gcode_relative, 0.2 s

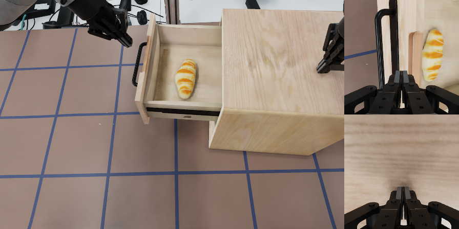R 478 -397 351, 1 0 -100, -100 3 -1, 1. L 595 86 351, -9 -48 -87, -11 -86 49, 1. Camera 165 -47 791, 42 3 -91, -3 -100 -5

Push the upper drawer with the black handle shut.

T1 G91 G1 X0.0 Y0.0 Z0.0 A0.0 B0.0 C0.0 S0.4
T2 G91 G1 X0.7 Y8.0 Z-20.7 A-5.2 B0.5 C-0.1 S0.0
